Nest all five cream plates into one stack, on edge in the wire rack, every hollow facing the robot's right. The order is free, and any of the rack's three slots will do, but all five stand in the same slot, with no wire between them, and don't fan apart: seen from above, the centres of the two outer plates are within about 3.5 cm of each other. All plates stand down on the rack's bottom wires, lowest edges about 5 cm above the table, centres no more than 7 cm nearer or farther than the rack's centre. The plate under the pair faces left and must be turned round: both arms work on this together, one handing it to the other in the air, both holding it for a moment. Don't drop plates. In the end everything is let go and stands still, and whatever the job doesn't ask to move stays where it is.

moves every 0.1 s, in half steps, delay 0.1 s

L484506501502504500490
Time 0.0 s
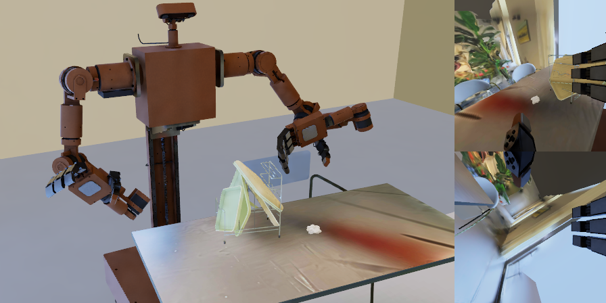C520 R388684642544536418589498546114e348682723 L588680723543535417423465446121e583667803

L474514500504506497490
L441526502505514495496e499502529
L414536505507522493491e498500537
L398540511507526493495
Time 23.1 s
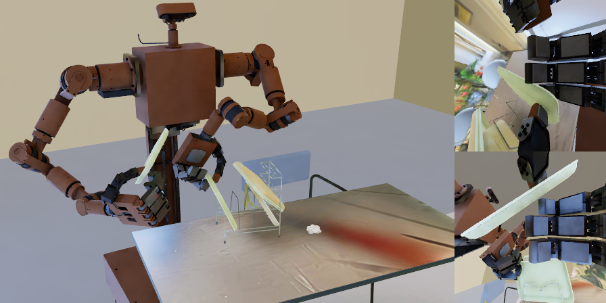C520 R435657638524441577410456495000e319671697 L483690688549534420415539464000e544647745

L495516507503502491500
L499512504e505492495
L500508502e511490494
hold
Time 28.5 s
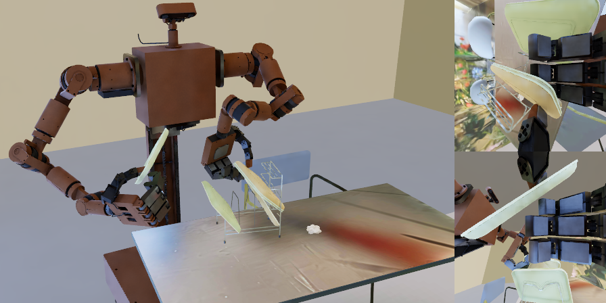C520 R435657638524441577410456495000e319671697 L517682699572535440442578477000e547632737

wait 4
L500494500
L502488498
L496478501495504509500
L489470506491506520500
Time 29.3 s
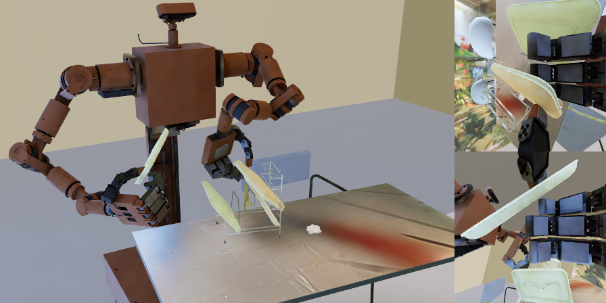C520 R435657638524441577410456495000e319671697 L517681699571535439441577476000e548632737

L487466508485508521500
L487464508481512519500
L485462507482514511500
L483462507483514505500e501508504
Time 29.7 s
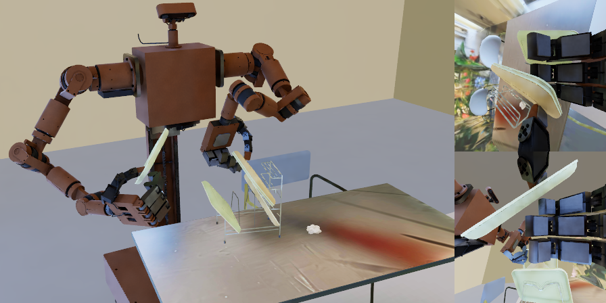C520 R435657638524441577410456495000e319671697 L514673700561537430429566473000e553634739

L480460501486512500500e487498494
L479460496494508499500
L481458493
L481456493498500502500
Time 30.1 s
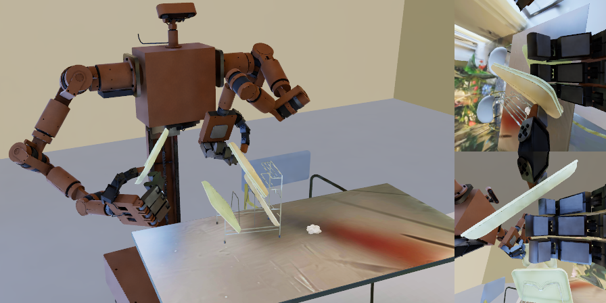C520 R435657638524441577410456495000e319671697 L510665700555532423427563473000e552633738

L481456495493502505500
L481456495489504506500
L481456493489504506500
L478458490491504506500
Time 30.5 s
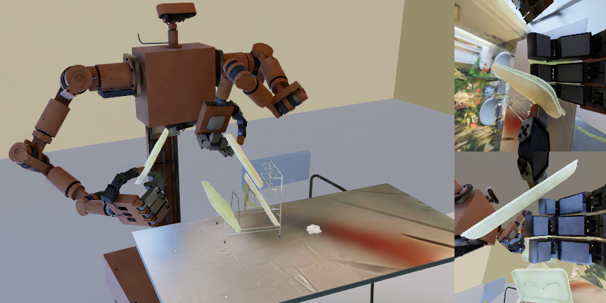C520 R435657638524441577410456495000e319671697 L506656699553530421424559471000e549629736

L469462487491504518500
L463466486489502530500
L431500477489502542500
L403534468492504548500
